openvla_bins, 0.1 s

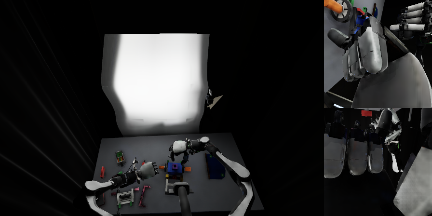R 106 367 1071, -27 96 6, 93 28 -23, 44, tips 30 111 76, 33 41 82, 25 75 10, 40 75 -2, 55 74 -17. L -81 456 1109, 32 70 64, 92 -40 -2, 23, tips 35 -98 69, 35 -48 71, 16 -73 11, 31 -72 -4, 44 -72 -18. Camera 1193, -2 -71 -71

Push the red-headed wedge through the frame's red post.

127 128 129 131 121 117 136 128 128 128 128 128 128 128 128 128 128 128 128 128 128 128 123 124 133 137 130 139 81 128 128 128 128 128 128 128 128 128 128 128 128 128 128 128
